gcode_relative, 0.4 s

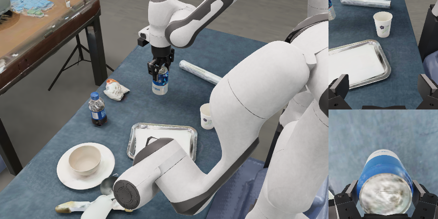R 554 -139 147, -1 0 -100, -23 -97 0, 61. L 320 252 196, 2 -83 -56, -100 0 -2, 85. Camera 68 855 1035, 31 -64 -70, -90 -43 0

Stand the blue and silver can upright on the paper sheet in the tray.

T1 G91 G1 X-18.1 Y37.3 Z0.4 A0.0 B0.0 C0.0 S21.0
T2 G91 G1 X0.0 Y0.0 Z0.0 A0.0 B0.0 C0.0 S84.9
